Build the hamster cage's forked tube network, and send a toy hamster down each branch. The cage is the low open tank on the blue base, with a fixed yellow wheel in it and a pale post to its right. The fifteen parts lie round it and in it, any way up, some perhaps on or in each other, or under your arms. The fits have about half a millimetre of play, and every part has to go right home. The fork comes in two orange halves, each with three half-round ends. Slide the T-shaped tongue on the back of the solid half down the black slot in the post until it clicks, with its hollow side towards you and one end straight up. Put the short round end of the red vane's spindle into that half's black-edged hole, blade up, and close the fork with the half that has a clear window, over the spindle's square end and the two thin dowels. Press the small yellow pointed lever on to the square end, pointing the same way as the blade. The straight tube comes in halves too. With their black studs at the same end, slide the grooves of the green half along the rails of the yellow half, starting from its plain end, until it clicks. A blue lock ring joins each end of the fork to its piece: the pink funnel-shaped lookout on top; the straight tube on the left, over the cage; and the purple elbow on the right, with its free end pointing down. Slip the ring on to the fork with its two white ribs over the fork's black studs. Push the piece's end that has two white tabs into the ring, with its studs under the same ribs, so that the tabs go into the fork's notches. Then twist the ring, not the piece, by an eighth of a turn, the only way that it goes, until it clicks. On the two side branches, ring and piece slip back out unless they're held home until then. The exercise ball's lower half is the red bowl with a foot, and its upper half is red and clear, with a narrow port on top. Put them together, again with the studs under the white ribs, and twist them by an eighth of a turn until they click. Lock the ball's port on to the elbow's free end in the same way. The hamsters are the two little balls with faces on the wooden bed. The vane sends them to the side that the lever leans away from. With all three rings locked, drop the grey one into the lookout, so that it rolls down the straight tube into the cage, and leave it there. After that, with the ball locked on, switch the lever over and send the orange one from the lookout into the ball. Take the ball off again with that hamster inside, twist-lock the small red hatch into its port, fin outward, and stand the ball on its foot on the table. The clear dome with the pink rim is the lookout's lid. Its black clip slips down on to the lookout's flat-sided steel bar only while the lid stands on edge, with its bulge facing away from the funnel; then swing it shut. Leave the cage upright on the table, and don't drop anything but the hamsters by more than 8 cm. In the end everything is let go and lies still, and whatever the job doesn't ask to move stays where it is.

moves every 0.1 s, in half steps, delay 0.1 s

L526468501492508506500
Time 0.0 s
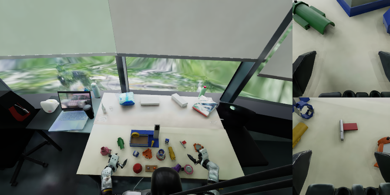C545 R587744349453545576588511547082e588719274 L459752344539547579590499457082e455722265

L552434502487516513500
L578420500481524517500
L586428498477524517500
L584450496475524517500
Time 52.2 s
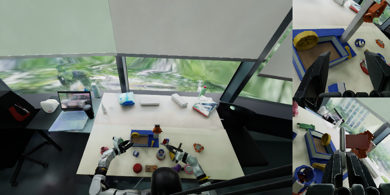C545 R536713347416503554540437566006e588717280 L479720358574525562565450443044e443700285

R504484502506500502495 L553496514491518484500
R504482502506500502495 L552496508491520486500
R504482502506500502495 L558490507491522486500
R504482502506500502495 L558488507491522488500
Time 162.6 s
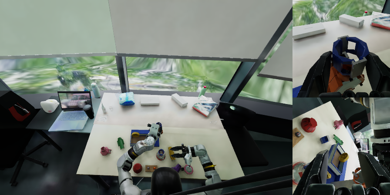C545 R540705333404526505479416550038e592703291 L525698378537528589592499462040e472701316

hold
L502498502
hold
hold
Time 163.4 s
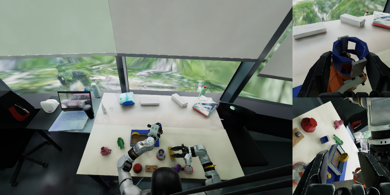C545 R540705333404526505479416550038e592703291 L525700378536527589593499462040e472702315

L502496500
hold
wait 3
L500502500504498500490
L498504498506496500490
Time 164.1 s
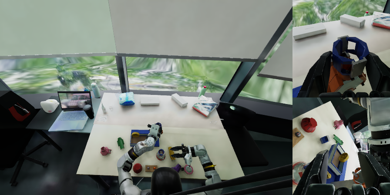C545 R540705333404526505479416550038e592703291 L525699378536526589593500462040e472702315

L496504498
hold
hold
hold
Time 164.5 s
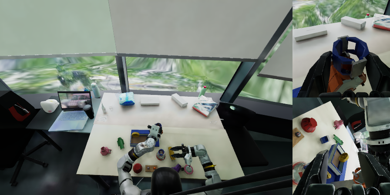C545 R540705333404526505479416550038e592703291 L525700378535524590593500463040e472703315

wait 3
L500504500
L500508500
L500512500
L502512500
L502512500
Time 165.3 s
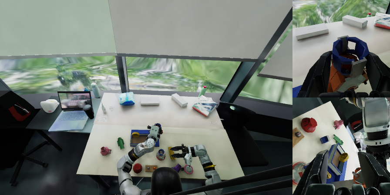C545 R540705333404526505479416550038e592703291 L524701378534524591594501465040e471704314

L502514500
L502510500
L502504500
hold
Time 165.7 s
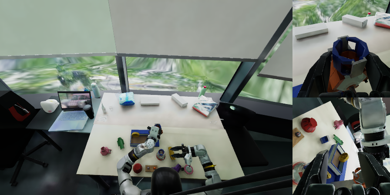C545 R540705333404526505479416550038e592703291 L524703378534524591593501464040e471705314

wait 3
L502506500
L502510500
L500512500498500502490
L500512500
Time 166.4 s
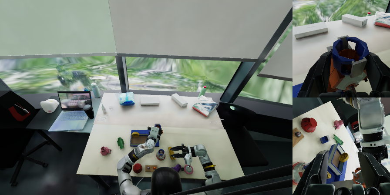C545 R540705333404526505479416550038e592703291 L524704378535524591593501464040e471706314

L500514500
L500514500496500502490
L498514500
L498514500
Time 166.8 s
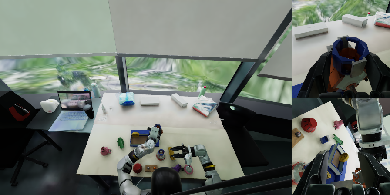C545 R540705333404526505479416550038e592703291 L524705378535524591593501464040e471706313

L500514500
L500514500
L498514500
L500514498
L500514498
L500514500
L500514500
L498514500
L500506500498500502490
L502500500500500500490
L500500500500500500514
L500500500500500500512
L500502500500500500509
hold
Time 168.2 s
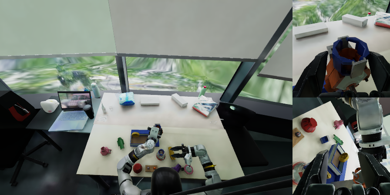C545 R540705333404526505479416550038e592703291 L524705378534524591593501464050e471706313

hold
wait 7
L489494475498502502500
L475490447498502504500
L461498446495510518500
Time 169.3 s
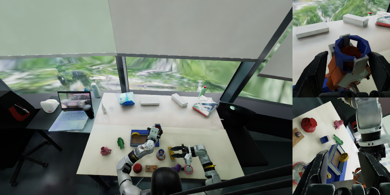C545 R540705333404526505479416550038e592703291 L523705376534524591594502465050e469706312

L454506462495516530500
L449516476492520538500
L451520478492522538500
L451522480490522539500
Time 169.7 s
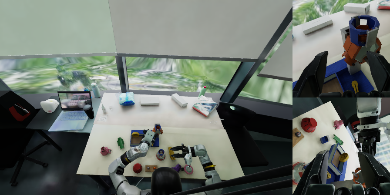C545 R540705333404526505479416550038e592703291 L513706370536533587589517457050e460702309

L449522482492520538500
L447522486492520540500
L445524487492520540500
L441524487492518540500
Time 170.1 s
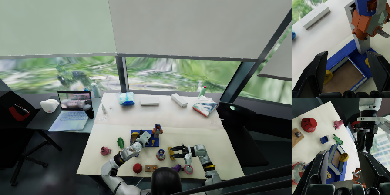C545 R540705333404526505479416550038e592703291 L504710367538547580576534444050e452694304

L441524487492518540500
L439524489494518540500
L439522489494518542500
L437522491494516540500
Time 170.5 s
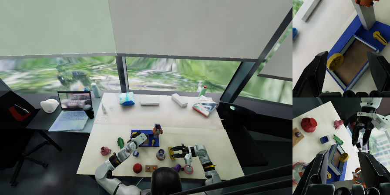C545 R540705333404526505479416550038e592703291 L493715364534560573558547434050e448688300

L437520491494516540500
L436522491494516540500
L436520491494518542500
L434520491494518542500
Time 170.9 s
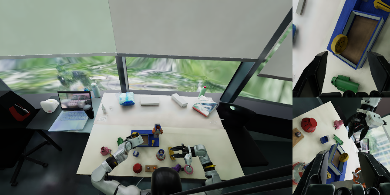C545 R540705333404526505479416550038e592703291 L484718361527570566536556426050e446683296

L432520491494516542500
L432520491494516540500
L432518493494516540500
L430518493496516540500
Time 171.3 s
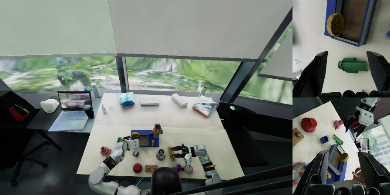C545 R540705333404526505479416550038e592703291 L473722359517578560512558420050e445681292

L428520491494514542500
L427520489494514542500
L427520489494514542500
L425520490494514542500
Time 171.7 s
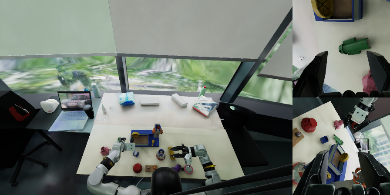C545 R540705333404526505479416550038e592703291 L463726357504583556488556418050e444680290

L425520490494516542500
L425518488492516542500
L425518488492514542500
L425518488494514542500
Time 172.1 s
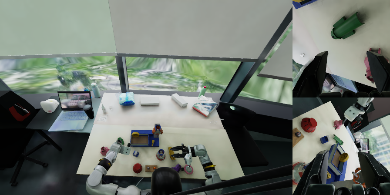C545 R540705333404526505479416550038e592703291 L452730355490584553465546419050e443679288

L425518486494514542500
L425516488494514542500
L427516487494514540500
L446508493497508528500
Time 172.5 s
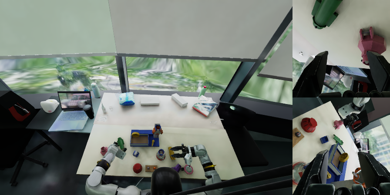C545 R540705333404526505479416550038e592703291 L442733353475583551446532422050e443680287

L452506492497508524500
L452506492497506522500
L449508490497506524500
L458504492499502520500
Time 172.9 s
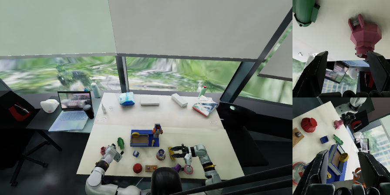C545 R540705333404526505479416550038e592703291 L436736352468580551436521426050e443680287

L464502494499502516500
L466500494499500514500
L466502494499500514500
L468502494499500512500
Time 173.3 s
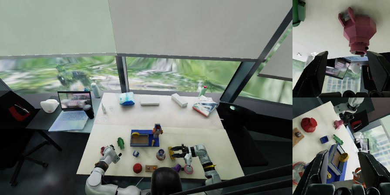C545 R540705333404526505479416550038e592703291 L432737351463577551432515428050e443680287

L468502494501500512500
L472502493501500512500
L476500495500500508500
L480496497
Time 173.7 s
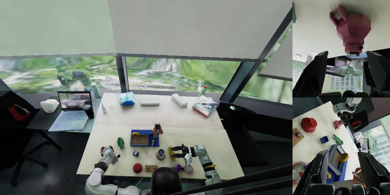C545 R540705333404526505479416550038e592703291 L429738350460576552429510430050e443681287

L484496497
L484496497500494502500
L484496497500494504500
L484496497502494504500
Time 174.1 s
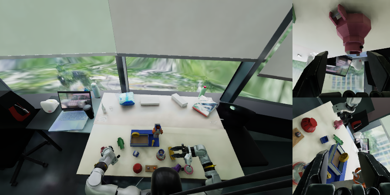C545 R540705333404526505479416550038e592703291 L429738350460576552428509431050e443681287

L486496499
L486496499
L486496497
L486496497
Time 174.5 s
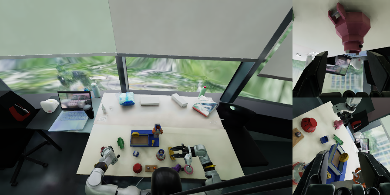C545 R540705333404526505479416550038e592703291 L428738350459575552429509430050e443681287

L486496497
L486496497
L486496497
L486496497
L488496499
L492498498
L496498500
hold
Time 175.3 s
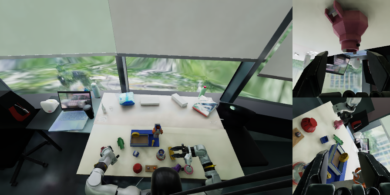C545 R540705333404526505479416550038e592703291 L427738350458575551430509429050e443681286

hold
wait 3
L490512506498498498500
L483524513
L481530513496498496500
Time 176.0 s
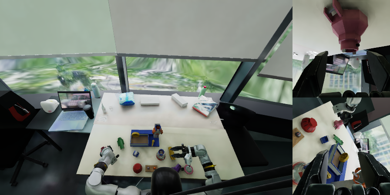C545 R540705333404526505479416550038e592703291 L426738351457575551430509429050e443681287

L484524509
L486522505
L490518506
L492518506
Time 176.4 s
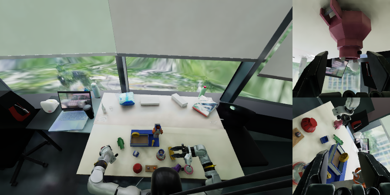C545 R540705333404526505479416550038e592703291 L424742353458576550431509428050e443684290

L492516504
L492516504
L492518504
L494514504
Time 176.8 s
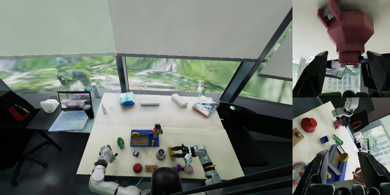C545 R540705333404526505479416550038e592703291 L423745354458576550431509428050e444686292

L496508500498502500460
L500506498498502500460
L502504498498502500464
L502504498498502500465
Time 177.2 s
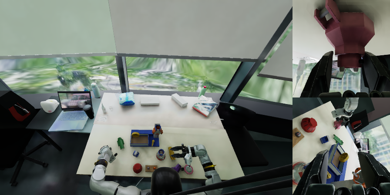C545 R540705333404526505479416550038e592703291 L422745355458576550431509428036e444687293

L502504498498502500465
L502504498
L502504498
L502504498
L502504498
L502504498
L502504498
L502504498
L502504498
L502504498
L502474498
L504444498
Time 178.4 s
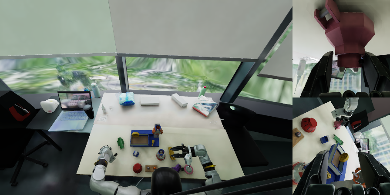C545 R540705333404526505479416550038e592703291 L422745355458576550431509429036e444687292

L506438500500500498490
L530442505507498480490
L552450504510498463490
L566454507514498455490
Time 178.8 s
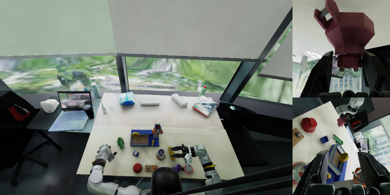C545 R540705333404526505479416550038e592703291 L424737354462578549431511429036e443682290

Re504486502 L572460509514498451490
Re504486502 L572464509514498451490
L570464509516498451490
R498496500 L573464511518500451490
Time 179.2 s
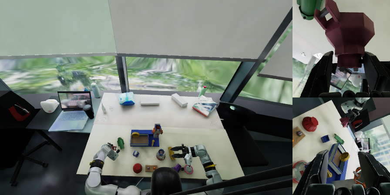C545 R541706333404528505478416550038e593701291 L434732353482583553438533428036e443679286

R498496502 L572466509516500451490
R500496502 L570466507514498451490
R500496502 L570466507514498451490
R498496500 L570466507516498451490
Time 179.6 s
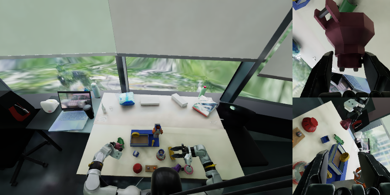C545 R541706333404527505479416550038e593701291 L446728353505581559451553431036e443677284

L570466507516498451490
L568466507514498451490
L568466507514498451490
L568468505514498453490
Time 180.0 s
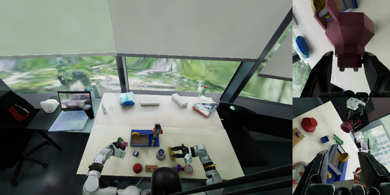C545 R541705333404526505479416550038e593701291 L457724354525573564469569434036e443676282

L568468503514498453490
L566472503514498451490
Re502488502 L562472505512498451490
Re502488502 L564472503512498451490
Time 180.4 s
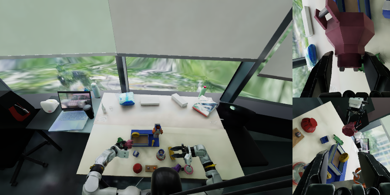C545 R540705333404527505479416550038e593701291 L468720354543559569489579439036e442676281

L566472503512498451490
L566474501512498451490
L566474501512498451490
L564474501512498451490
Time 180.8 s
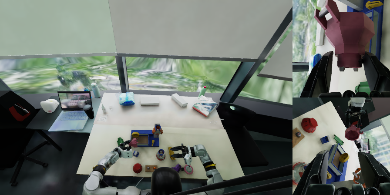C545 R540705333404527504479416550038e593700291 L479717354556540573512582445036e442678282

L564474501512498451490
L564476499510498451490
L562476499510498451490
L560476499510498453490
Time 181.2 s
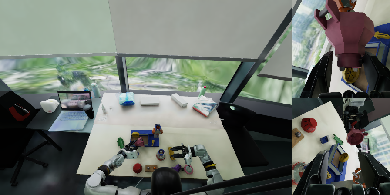C545 R540705333404526505479416550038e593700291 L490715354563519575536579450036e442683286

L558478499512498453490
L558478499512498453490
L558478499512500455490
R498500506486502509535 L556476499514498455490
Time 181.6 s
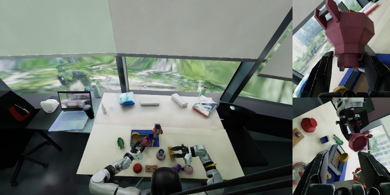C545 R540705333404526505479416550038e593700292 L501713353565497576558567454036e444692291

R495502512473504517535 L554478501514496455490e529576523
R493504516463506522521 L554480499514498455490e537580520
R491504516461508524505 L550478504516496457490
R491504516461508524500 L550478504516496457490
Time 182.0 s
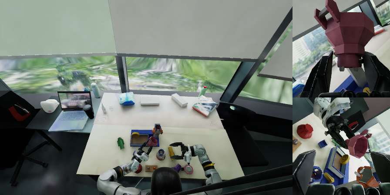C545 R540705335402517505489423563072e592702292 L512712353560475576575551458036e450706295

R489504517459508526500 L550482500514498457490
R489504519459508526500 L542488500512498461490
R491504516459508526500 L536490500510498467490
R491504516459508526500 L520492499507498480490
